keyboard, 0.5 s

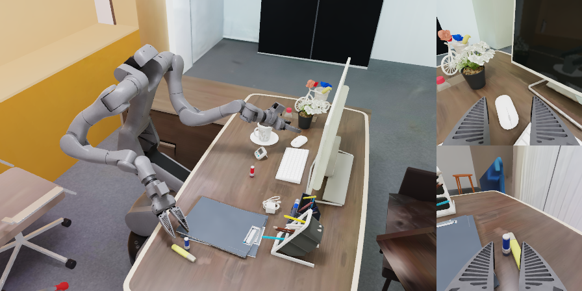R -155 1170 1087, 53 46 -71, -80 0 -60, 54. L 416 1108 1800, 78 49 38, 44 0 -90, 89. Camera 1240, 0 56 83, 100 0 0

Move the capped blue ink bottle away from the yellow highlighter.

R> d12 f22 s15
